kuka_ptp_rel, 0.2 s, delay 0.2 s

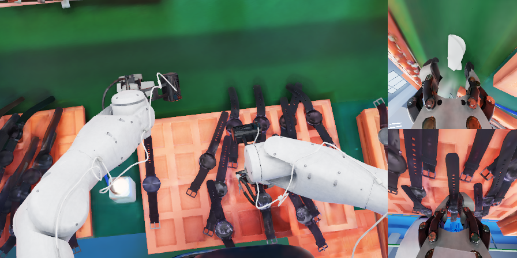R joints -18 -51 -2 -100 -4 57 66, 349 -140 55, 0 0 -100, 11 -99 0, 17. L joints 5 -81 34 -46 39 -12 -31, 621 155 36, 53 4 -85, -85 -6 -53, 57. Camera 191 37 1280, 24 -2 -97, -10 -99 0

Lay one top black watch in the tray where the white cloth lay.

R: PTP_REL {A1 -0.32, A2 -0.05, A3 0.01, A4 0.15, A5 -0.04, A6 -0.10, A7 -0.28}
R: GRIP(0.0)
L: GRIP(58.4)
